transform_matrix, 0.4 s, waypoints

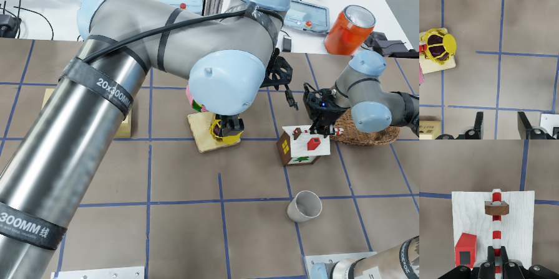R 490 -298 170, 0 0 -100, 100 7 0, 8. L 338 73 434, -1 0 -100, -100 -7 1, 40. Camera 1 199 954, 49 -16 -86, -8 -99 14
right matrix: -0.071 0.997 0.003 0.490 0.997 0.071 -0.004 -0.298 -0.004 0.003 -1.000 0.170; gripper: 0.008
left matrix: 0.075 -0.997 -0.005 0.338 -0.997 -0.075 -0.002 0.073 0.001 0.005 -1.000 0.434; gripper: 0.040

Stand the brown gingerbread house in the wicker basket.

right matrix: -0.071 0.997 -0.001 0.489 0.997 0.071 -0.003 -0.298 -0.003 -0.001 -1.000 0.256; gripper: 0.000
left matrix: 0.075 -0.997 -0.005 0.338 -0.997 -0.075 -0.001 0.073 0.000 0.005 -1.000 0.434; gripper: 0.039
